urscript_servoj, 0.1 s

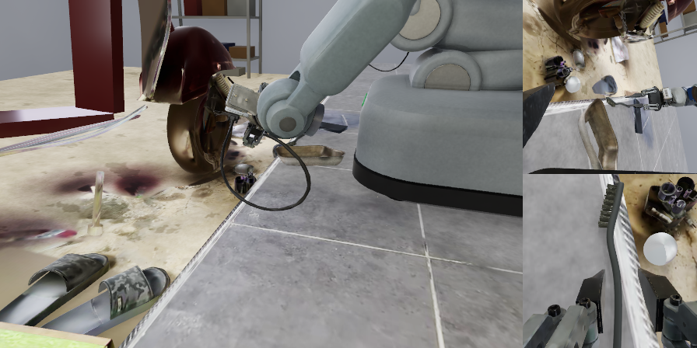R joints -49 31 -35 86 11 -4 -32, 275 -215 208, 8 50 -86, 99 -15 0, 29. L joints 90 -31 -10 -79 -84 14 56, 287 257 363, 48 -83 -29, -18 -41 89, 101. Camera 1 1078 578, 28 -88 -39, -95 -31 1
servoj([-0.8507, 0.5442, -0.6024, 1.4968, 0.1926, -0.0668, -0.5650]) # right
rq_move(183) # right
servoj([1.5686, -0.5495, -0.1708, -1.3770, -1.4728, 0.2479, 0.9772]) # left
rq_move(2) # left

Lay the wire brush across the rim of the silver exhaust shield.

servoj([-0.8570, 0.5650, -0.6094, 1.4625, 0.1851, -0.0511, -0.5553]) # right
rq_move(184) # right
rq_move(0) # left
